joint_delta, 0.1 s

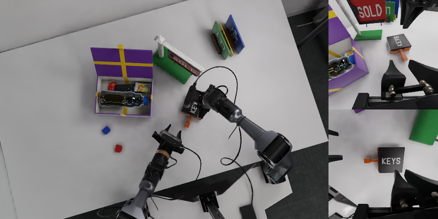R joints 30 107 -86 2 64 -23, 347 -84 104, 10 8 -99, 79 -61 3, 19. L joints -43 84 -27 -4 -16 12, 267 60 91, 60 -53 -60, -72 -68 -13, 42. Camera 223 105 1470, 10 -2 -99, -27 -96 -1

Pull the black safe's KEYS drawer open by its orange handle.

R504507492494510510499 L441562522414395472499
